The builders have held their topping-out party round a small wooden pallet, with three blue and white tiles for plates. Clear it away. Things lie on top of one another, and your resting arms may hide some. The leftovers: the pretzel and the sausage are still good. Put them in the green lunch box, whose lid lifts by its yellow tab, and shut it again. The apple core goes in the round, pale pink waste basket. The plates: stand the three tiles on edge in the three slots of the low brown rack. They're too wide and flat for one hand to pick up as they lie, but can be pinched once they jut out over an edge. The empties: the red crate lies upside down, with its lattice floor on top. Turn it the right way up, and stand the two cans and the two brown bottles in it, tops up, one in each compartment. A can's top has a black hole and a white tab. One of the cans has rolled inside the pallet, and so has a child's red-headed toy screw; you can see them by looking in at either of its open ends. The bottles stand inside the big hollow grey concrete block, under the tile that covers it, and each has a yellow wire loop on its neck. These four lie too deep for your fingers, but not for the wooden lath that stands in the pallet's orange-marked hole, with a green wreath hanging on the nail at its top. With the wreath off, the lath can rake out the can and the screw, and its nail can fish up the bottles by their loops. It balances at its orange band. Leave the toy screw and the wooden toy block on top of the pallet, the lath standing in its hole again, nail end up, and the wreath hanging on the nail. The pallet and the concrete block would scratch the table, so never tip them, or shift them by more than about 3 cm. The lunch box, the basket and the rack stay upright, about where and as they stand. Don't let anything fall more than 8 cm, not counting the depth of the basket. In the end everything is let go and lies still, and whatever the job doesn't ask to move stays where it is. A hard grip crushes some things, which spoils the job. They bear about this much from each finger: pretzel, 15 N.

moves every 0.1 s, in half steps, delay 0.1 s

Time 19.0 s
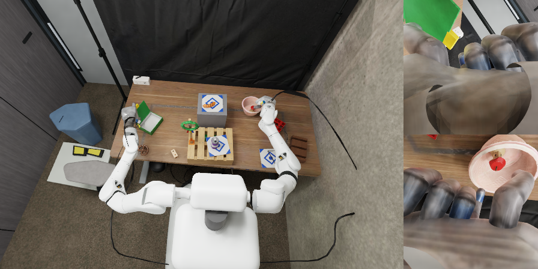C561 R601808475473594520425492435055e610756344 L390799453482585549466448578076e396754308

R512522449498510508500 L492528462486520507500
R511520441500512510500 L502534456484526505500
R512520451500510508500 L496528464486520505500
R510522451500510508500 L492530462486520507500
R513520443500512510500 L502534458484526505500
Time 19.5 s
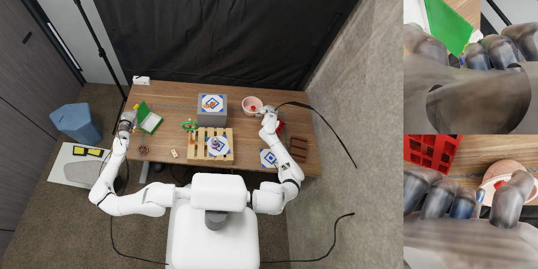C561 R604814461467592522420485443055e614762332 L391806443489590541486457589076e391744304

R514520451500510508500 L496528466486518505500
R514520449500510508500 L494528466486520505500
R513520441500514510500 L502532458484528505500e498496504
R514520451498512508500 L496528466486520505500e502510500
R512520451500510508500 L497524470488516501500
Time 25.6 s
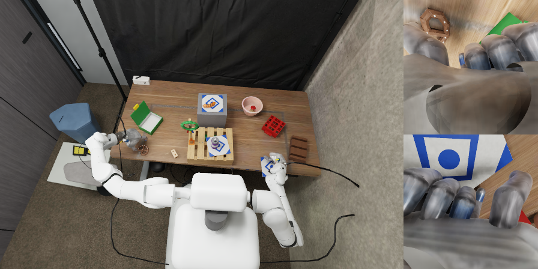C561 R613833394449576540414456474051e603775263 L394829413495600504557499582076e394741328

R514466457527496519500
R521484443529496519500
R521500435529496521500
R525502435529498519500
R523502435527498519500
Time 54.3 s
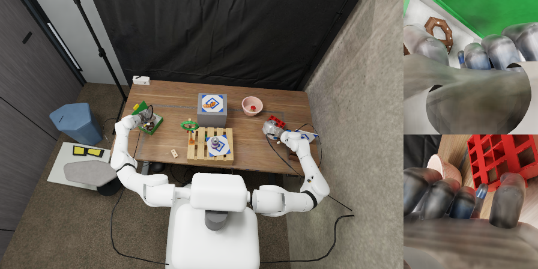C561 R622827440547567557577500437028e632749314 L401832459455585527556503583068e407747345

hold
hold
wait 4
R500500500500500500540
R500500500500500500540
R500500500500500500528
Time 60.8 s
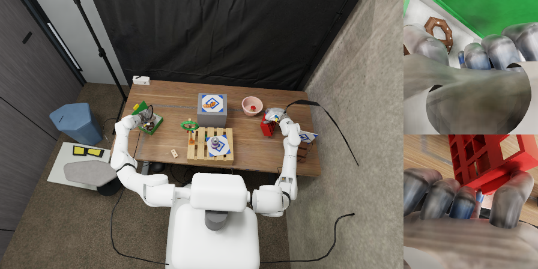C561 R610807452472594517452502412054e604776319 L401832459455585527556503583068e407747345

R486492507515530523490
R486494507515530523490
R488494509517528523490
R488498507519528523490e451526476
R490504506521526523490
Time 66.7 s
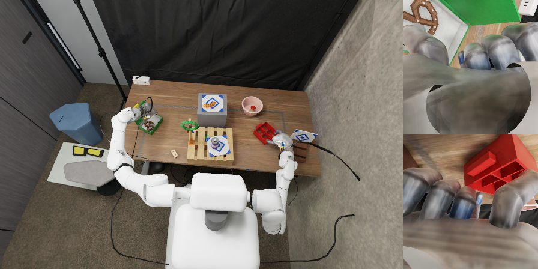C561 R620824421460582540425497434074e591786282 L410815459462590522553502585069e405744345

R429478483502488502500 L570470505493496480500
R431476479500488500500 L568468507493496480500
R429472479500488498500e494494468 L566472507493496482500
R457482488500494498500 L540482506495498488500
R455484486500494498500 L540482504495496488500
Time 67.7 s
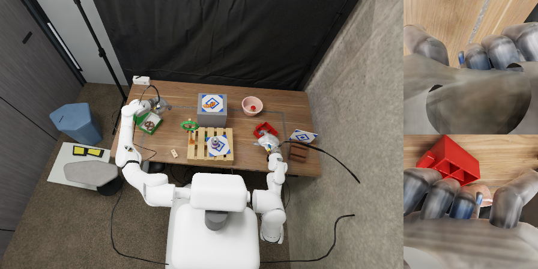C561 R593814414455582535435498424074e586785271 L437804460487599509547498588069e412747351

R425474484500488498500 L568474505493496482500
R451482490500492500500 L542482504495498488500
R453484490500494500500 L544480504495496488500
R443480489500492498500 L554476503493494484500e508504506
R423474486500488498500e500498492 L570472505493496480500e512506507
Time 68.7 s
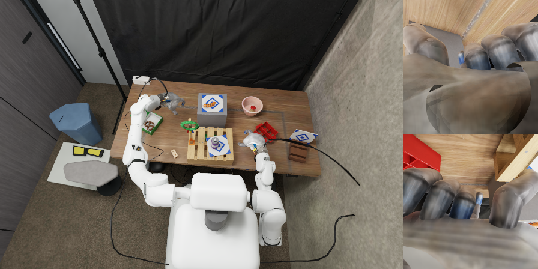C561 R563805408453584528447499415074e583785269 L466793461515599497539497592069e419751354

R450480496500492500500 L542484500495498488500
R440478495500492498500 L554478503493494484500
R424470494500488498500 L570474503493496480500
R450480496500492500500 L546484500495498488500
R450478498502492500500 L542486502495496488500
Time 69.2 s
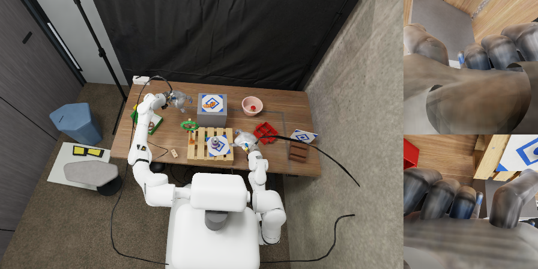C561 R551801407453585524453499412074e581786270 L477789462526596493536498593069e424754356

R440478495500492498500 L554478503493494482500
R424470492500490498500 L570474501493496480500
R448478497500492500500 L544484500495498488500
R448478497500492500500 L544484500495498488500
R440478495500492498500 L554478501493496484500
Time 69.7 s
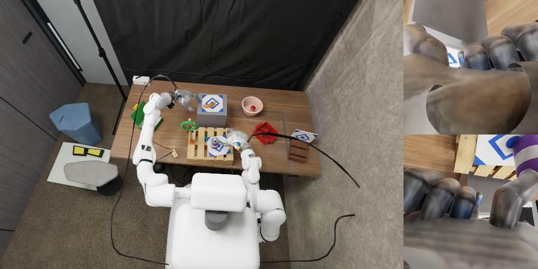C561 R539797406454586520458499409074e578787274 L488785463538592489532498595069e429756357

R428472493502490500500 L566474501493496482500
R448478495502492500500e497504520 L546484500495498486500
R468484498e503504516 L536486500495498488500
R480490499500496500500 L532488502496496490500
R480490497 L532488500496496490500
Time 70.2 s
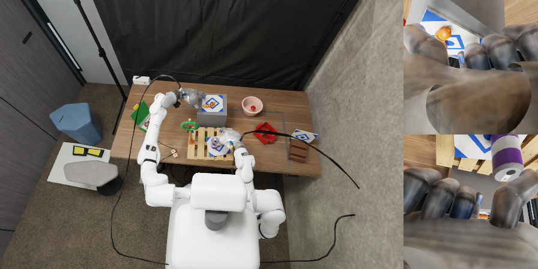C561 R528793404453586518463499407074e576788278 L501780463549586486528500596069e433758357

R486492499 L528488499498498492500e504500502
R488492499500498500500 L522490501498498494500e500498502
R490494500 L514496499498500498500
R492492500 L512494501498500496500
R492494500 L514494501
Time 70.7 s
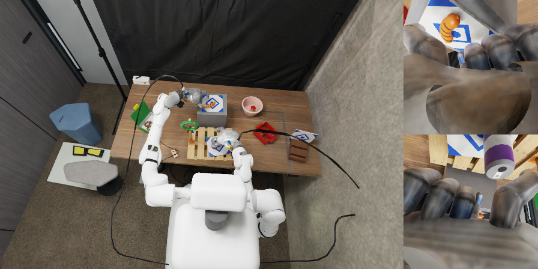C561 R525793404453586517464499407074e575789279 L505778463553583485528500596069e435759358

R492494498500498500500 L516496501498498496500
R492494498 L516494501498498496500
R494496500 L510496500
R498496500 L504498498
hold
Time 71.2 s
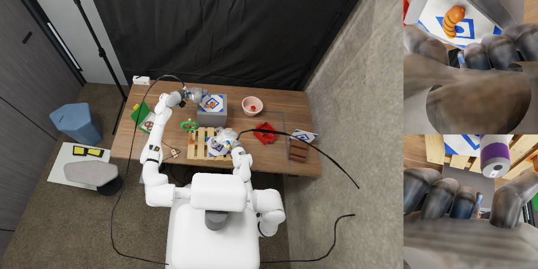C561 R524792404453586517465499406074e575789280 L508777463555582484526501596069e436759358

hold
hold
hold
L500516500500500498476
L500532500500500498476
L500528498500500500492
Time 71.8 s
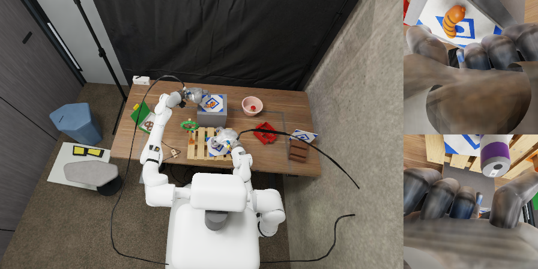C561 R524792404453586517465499406074e575789280 L508780463556582485526500596045e436759357

L500526498
L502522500
L500528498
L502524498
L500520498
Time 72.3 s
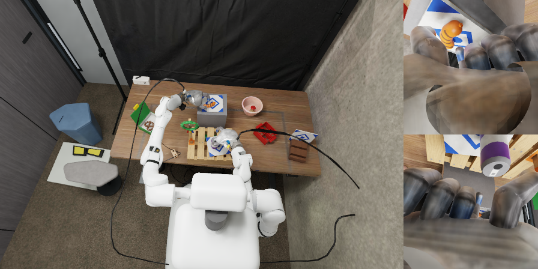C561 R524792404453586517465499406074e575789280 L508785463556582485526500596045e436760357

L500518500
L500518500
L502518500
L502512498
L502508498
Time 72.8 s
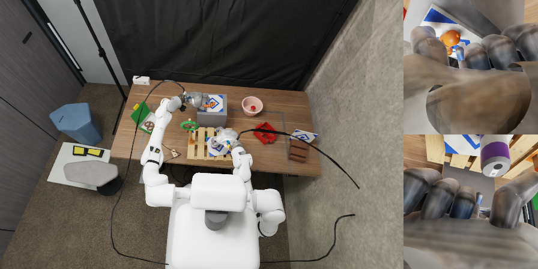C561 R524792404453586517465499406074e575789280 L508788463556582485526500596045e437761357

L500504500
hold
hold
hold
hold
L502500500500502500460
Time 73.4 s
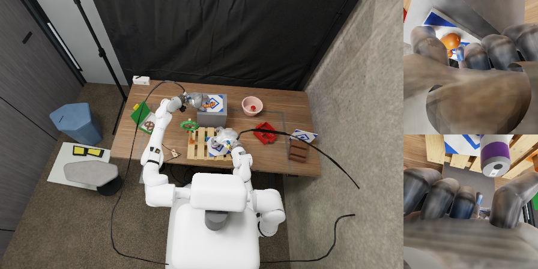C561 R524792404453586517465499406074e575789280 L508789463555582485526500596045e437761356

L502500500500502500460
L500500500500500500483
L500500500500500500484
L500500500500500500484
hold
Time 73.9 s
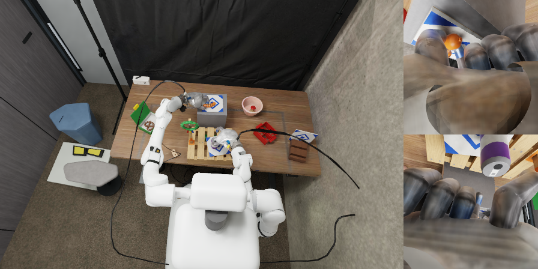C561 R524792404453586517465499406074e575789280 L508789463555582484527500596019e437761357

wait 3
R498514500
R498528500
R498528498
R500528496
R500526498500502500500
R500530498
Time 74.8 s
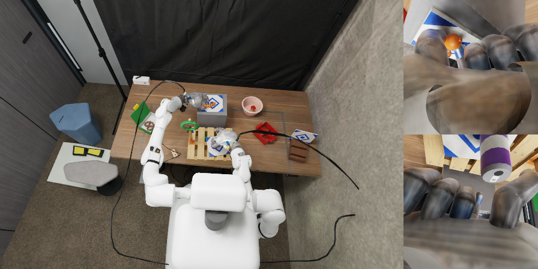C561 R524796404453586518464500407074e575788278 L508789463555582484527500596019e437761357

R500526498
R500522498
R500520498
R500520498
R500520498500502498500
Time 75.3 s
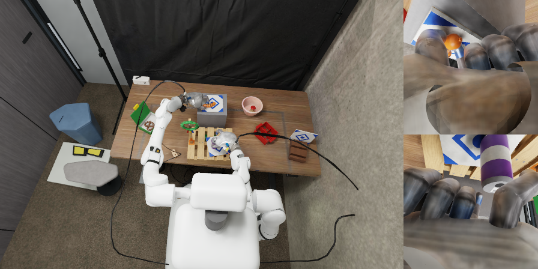C561 R524801404453586518464500407074e575788276 L508789463555582484527500596019e437761357

R500514498
R498508496
R498504498
R500504498
hold
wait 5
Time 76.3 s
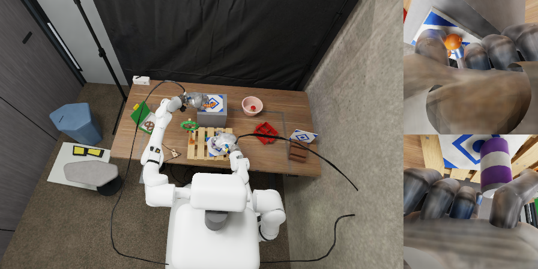C561 R524802404454587518463500407074e575788275 L508789463555582484527500596019e437761357

hold
R500500500500500502460
R500500500500500502460
R500502500500500500460
R500502500500500500460
R500500500500500500460
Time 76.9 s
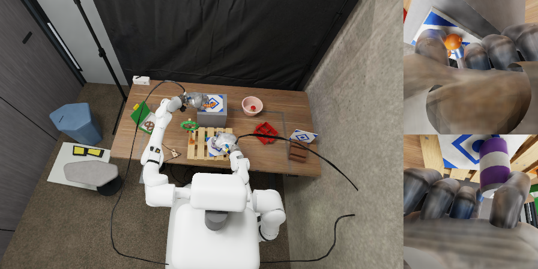C561 R524802404453586518463500407047e575788275 L508789463555582484527500596019e437760357

R500500500500500500460
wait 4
R500482500 L500480500
R500464500 L500462500
R525460517 L478462505498490496490
R550466532502498500490 L456474506494478492490
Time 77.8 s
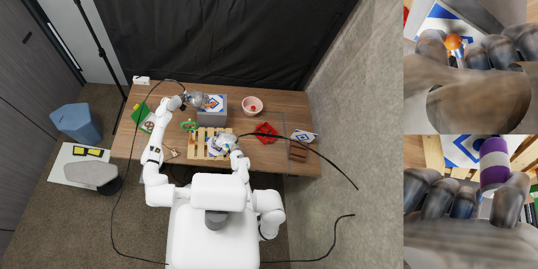C561 R524799404452586517464498407047e576788277 L507783463556581485525500597019e436761356

R560476535 L454492502492478492490
R564484537 L458504498492480492490
R566496537 L456508500492478492490
R576504540502502496490 L452512500492476492490
R551498528 L470508499496484496490
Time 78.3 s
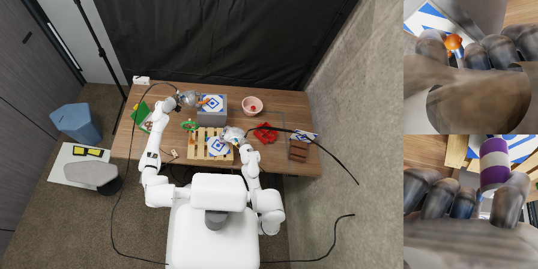C561 R539798412453587516465499406047e583788283 L496783464564576492506506600019e433766349

R549498528 L470510497496484496490
R554500531 L460510500494480494490
R574504540500502496490 L450514500490476494490
R549498528 L470510499494484496490
R547498526 L472510499496486496490
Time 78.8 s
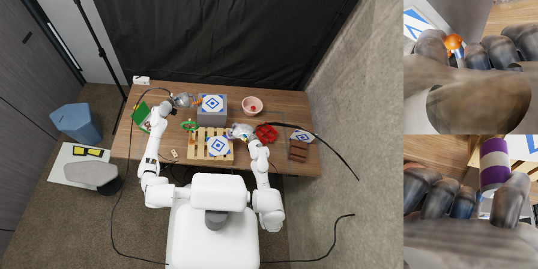C561 R552799419455588517464499407047e589787288 L487785465567574498491511599019e432771343

R553502527 L464514500492480496490
R574506536 L450518500490474496490
R549502526 L472510497494486496490
R547502526 L472514497494486496490
R553502529502502500490 L462518498492480496490
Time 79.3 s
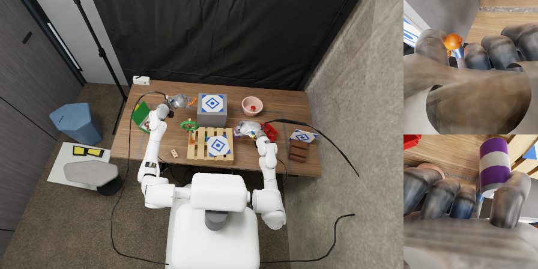C561 R563801424454587516465499406047e595786292 L479788465569572504476518595019e431773339

R574506536 L452524498490476498490e491508480
R545502524e527488517 L472516497494486498490e491504486
R545502524500502500490e527488519 L470518497494486500490
R553504529 L460524496492480500490
R572506537500504500490 L452528496490476500490
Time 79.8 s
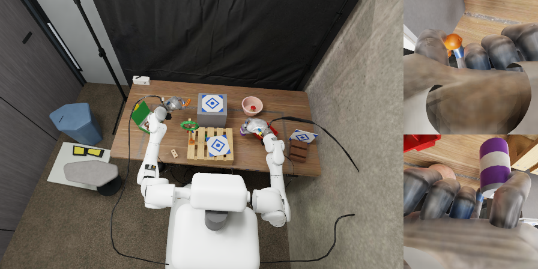C561 R576803431454587517463498407047e600783296 L469793465568572511460524589019e431775336

R547502524 L472518497492486500490
R545502522 L472516497492486500490
R553504527 L460522500492480500490
R574506536 L456526498490476498490
R545500526 L474518497494486498490
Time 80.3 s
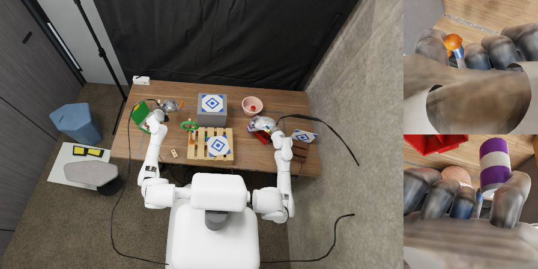C561 R590806437455588517462498408047e605780302 L459799465565574516446531578019e432775335

R545500522502502502490 L472516497494486500490
R553504525 L460522498490480500490
R574508532 L454528498488476499490
R547500522 L476516499494486498490
R547500520 L474516499494486500490
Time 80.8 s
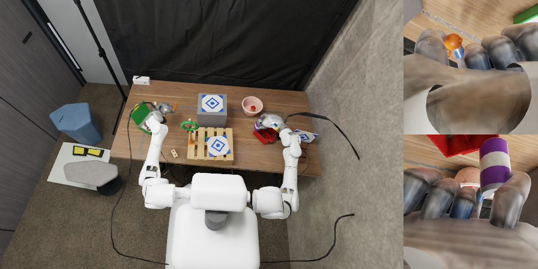C561 R603808442454587518461498408047e610776308 L451804464563575521435535567019e433776336

R555504521 L460522500492480500490
R573506525502502502490 L454526500490476500490
R547500518 L474516499494486498490
R539500514502500500490e521476519 L468518500492482498490
R539500514e523472523 L446526499490470498490
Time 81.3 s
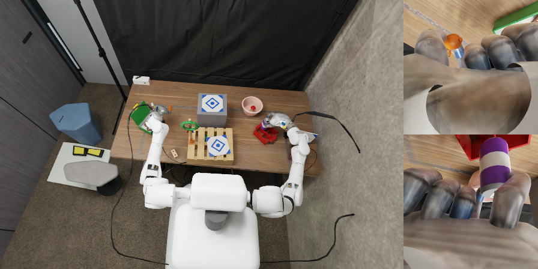C561 R614810446453586518462499408047e614772314 L441809464559577525425539553019e435775338

R537502510 L458520500492476500490
R514498507 L462520500492478498490
R500494506 L444524499490470498490
R498492504 L458518498494476498490
R500492504 L464512500496478498490
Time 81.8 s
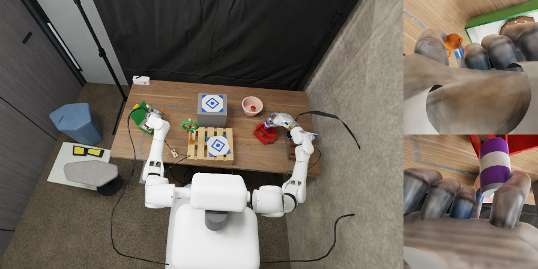C561 R619811447454587518461499408047e616769316 L428815464551579533415543530019e439773343

R500492504 L458516498494476498490
R500494502 L456516498492476498490
L476508501496486498490e529496517
L482506503498490498490e533498514
L490512500498488494490
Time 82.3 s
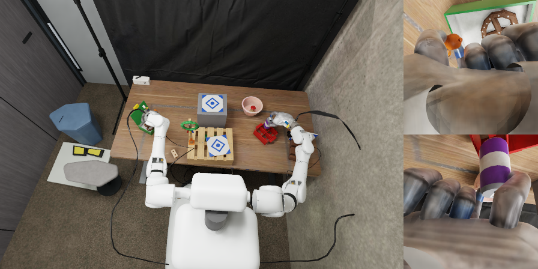C561 R619810447454587519461499408047e616769316 L420817464546581537411543516019e442772346

L484512497496488496490
L482506499498490498490
L482504499498492500490
L486506499498492498490e527494513
L486506499498490498490e531494515
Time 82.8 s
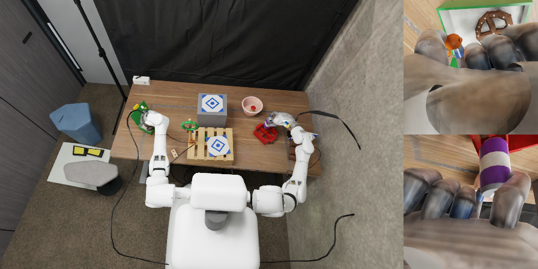C561 R619810447454587519462499408047e616769316 L415819463543582539410543507019e446770349

L498510500498492494490
L498506500
L494502498
Le512500503
Le512500503
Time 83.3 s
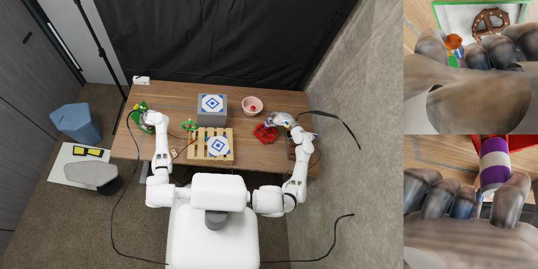C561 R619810447454587519462499408047e616769316 L413819463542582540410544504019e449770351

L506504500
hold
hold
hold
hold
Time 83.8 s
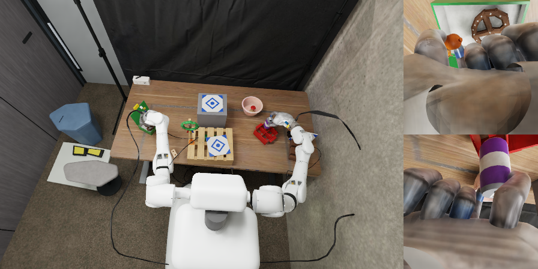C561 R619810447454587519462499408047e616769316 L414820463543581540411545504019e450770351

hold
hold
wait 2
L502508502500494500490
L502516502500486500490
L508530504500482498490
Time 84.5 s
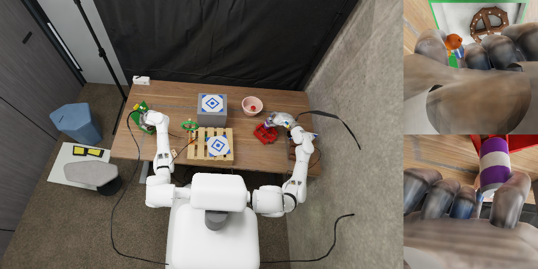C561 R619810447454587519462499408047e616769316 L413821463540582542410544500019e453769352

L510536504500482498490
L512534501500486498490e545484518
L510518502500494498490e533488510
L512516503
L504516502
